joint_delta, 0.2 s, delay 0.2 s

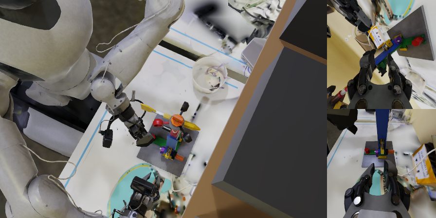R joints 3 -56 -65 -49 -47 -42 -74, 445 -205 135, -2 93 -37, 100 2 -1, 24. L joints -2 -90 29 -107 72 3 -75, 370 -103 180, 74 -29 -61, -41 51 -75, 30. Camera 508 -254 1199, -13 26 -96, 90 44 0

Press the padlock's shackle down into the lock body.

done
